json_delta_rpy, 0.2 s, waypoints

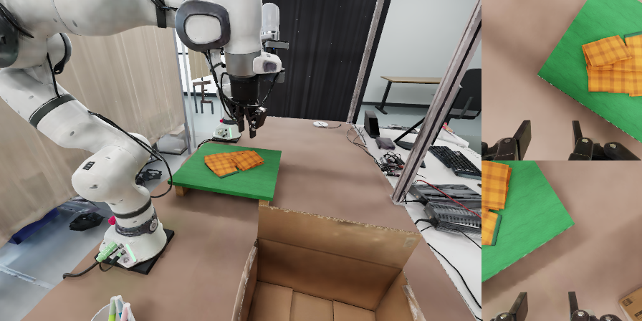R 327 -356 424, 1 22 -98, 86 -50 -11, 44. L 306 262 486, 7 -24 -97, -83 -55 7, 44. Camera 456 -922 649, -22 84 -49, 97 25 0

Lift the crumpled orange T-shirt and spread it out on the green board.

{"right": {"position": {"x": -30.8, "y": 18.8, "z": -6.9}, "rotation": {"roll": 2.2, "pitch": -3.4, "yaw": 5.8}}, "left": {"position": {"x": -27.3, "y": -22.5, "z": -13.5}, "rotation": {"roll": -1.6, "pitch": -2.3, "yaw": -6.3}}}
